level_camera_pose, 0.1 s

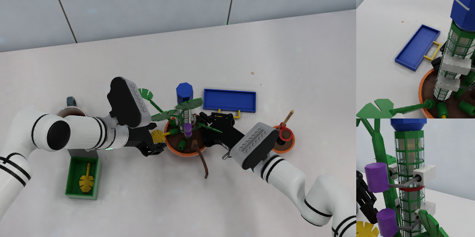R 53 965 367, -65 37 66, 71 0 70, 5. L -49 945 316, 50 83 25, 44 0 -90, 45. Camera 1030, 0 94 35, 100 0 0
R513741342435537566571500570005 L488736329550583525544500410045

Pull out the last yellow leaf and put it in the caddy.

R513741342435537566571500570000 L489737329550583525544500410042
